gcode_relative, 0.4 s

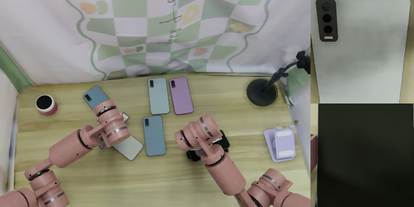R 361 -207 18, 17 -41 -90, -92 -40 0, 71. L 397 145 10, 5 6 -100, 79 -61 0, 81. Camera 144 -2 1015, 35 0 -94, 0 -100 0

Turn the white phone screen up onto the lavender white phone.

T1 G91 G1 X-0.9 Y0.8 Z-1.1 A0.1 B0.2 C0.1 S81.4
T2 G91 G1 X-1.4 Y-0.1 Z-5.3 A-0.1 B0.1 C-0.1 S55.5
